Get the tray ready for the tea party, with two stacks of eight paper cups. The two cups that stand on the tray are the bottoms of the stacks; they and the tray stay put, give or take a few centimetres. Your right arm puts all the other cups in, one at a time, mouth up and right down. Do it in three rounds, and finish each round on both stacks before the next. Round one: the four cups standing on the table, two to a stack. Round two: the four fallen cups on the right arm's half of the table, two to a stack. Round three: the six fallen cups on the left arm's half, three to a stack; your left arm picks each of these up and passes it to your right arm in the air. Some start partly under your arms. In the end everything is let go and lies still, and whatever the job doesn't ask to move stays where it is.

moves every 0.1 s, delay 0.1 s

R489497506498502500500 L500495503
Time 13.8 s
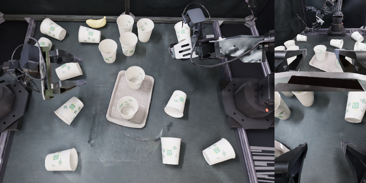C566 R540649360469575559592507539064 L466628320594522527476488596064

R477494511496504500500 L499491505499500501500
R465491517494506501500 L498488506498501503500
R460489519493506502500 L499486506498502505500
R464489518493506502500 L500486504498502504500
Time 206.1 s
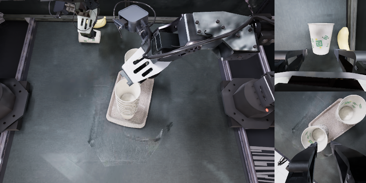C566 R499611311461590518571517568025 L458660390492598516487515402062

hold
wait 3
R502494507499500501505 L498509501499499501500
R502487513498501502505 L495519501
R505478522498501503500 L495525502
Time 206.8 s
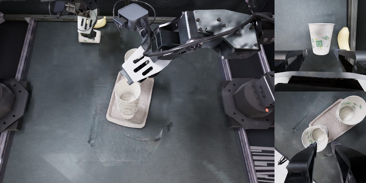C566 R499610312460590517570518569029 L458663390491598516487515402062

R507473528498500504500 L498523504
R507476524498500504500 L497519504
R508476524497500504500 L497516504
R509475524497499504500 L498513505
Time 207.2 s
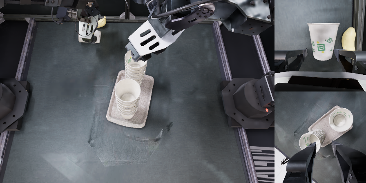C566 R501600322456589514569523568029 L458669391492598516486515402062

R510473527497498504500 L498514503
R509473532497498504500 L498512504
R508475532497498504500 L499509504501500500500
R508476532497498505500 L499509504
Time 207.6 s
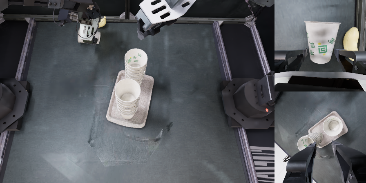C566 R504591334451587510566529570029 L458672392492598516486515402062

R503482533496498505500 L499506503
R500487536496497505500 L498504502
R497493537496497504500 L498503502
R492500538496497504500 L498502502
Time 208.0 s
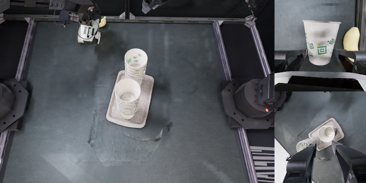C566 R505585347446584506561535571029 L458673392492598517486516402062

R488506538495496504500 L498502501
R487507535495496504500 L498502501
R487509536495496505500 L498501502
R486511536495496506500 L498502501
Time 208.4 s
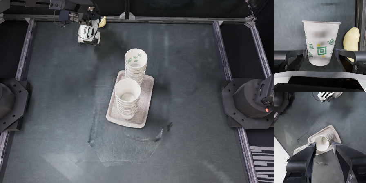C566 R502586360442581499556541573029 L457674392491598517487515402062

R486512535495496506500
R484515536495496507500 L500501500500501499484
R484517534495495507500 L500500500500501499484
R484518533495496506500 L501499500500500499491
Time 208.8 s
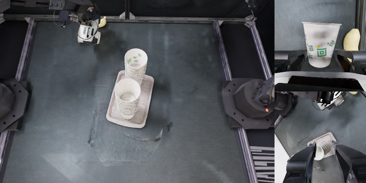C566 R498590371437577493549547573029 L457674392491598517487515402056

R482516528496494508500 L500500500499500500491
R478516524495492511500 L500499499500500500491
R484511514496494508500 L502490501
R491505506497498504500 L504480502501501498490
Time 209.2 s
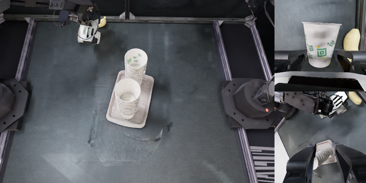C566 R493596380432571485539554575029 L457674392491598516487515402056

R495499499 L508467500503503499490
R495499497 L513455499505506499490
R496500497 L512465498505505499490
R496501497 L514470492506510502490
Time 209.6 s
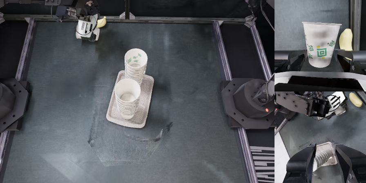C566 R493596381431571485539555574029 L458665392491598518483517403056

R496500498 L515473488507515505490
R498501498 L518469487510518506490
R498500498 L520469487511519506490
L520469489512520506490
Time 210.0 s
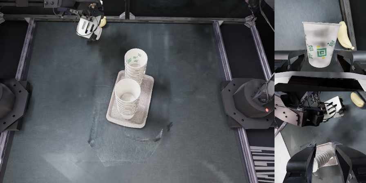C566 R492596380430570484539555574029 L462659387487595528464521409056

L519469490512520506490
L519467490513519506490
L519467490513519506490
L519467489513520506490
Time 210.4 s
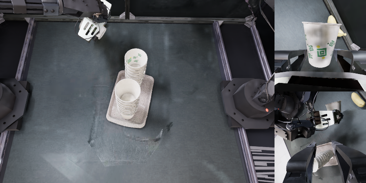C566 R492596380430570484538555574029 L468651384485589542442527423056

L519468489512520506490
L519469489513519507490
L518469488513519507490
L519468488513519506490
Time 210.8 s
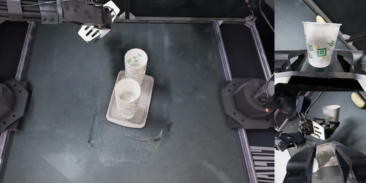C566 R492596380430570484538555574029 L473643379487582556423528442056

L520467488512519506490
L519467488512519506490
L519467488513519506490
L520465486513519506490
